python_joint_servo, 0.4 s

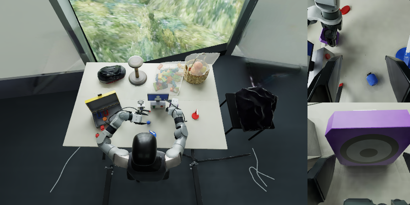R joints -64 -31 31 46 81 50 -39, 425 -186 24, 54 -13 -83, -22 -98 1, 82. L joints -49 56 -35 -5 -29 3 -61, 285 18 149, 7 -88 -47, -90 15 -41, 51. Camera -144 -41 1193, 47 1 -88, 1 -100 0
right.servo_j([-1.123, -0.543, 0.550, 0.810, 1.408, 0.866, -0.676])
right.gripper.move(0.082)
left.servo_j([-0.849, 0.976, -0.619, -0.085, -0.497, 0.061, -1.056])
left.gripper.move(0.051)

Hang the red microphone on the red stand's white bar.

right.servo_j([-1.023, -0.622, 0.401, 0.480, 1.641, 0.991, -1.009])
right.gripper.move(0.083)
left.servo_j([-0.823, 1.001, -0.597, -0.085, -0.514, 0.079, -1.030])
left.gripper.move(0.050)
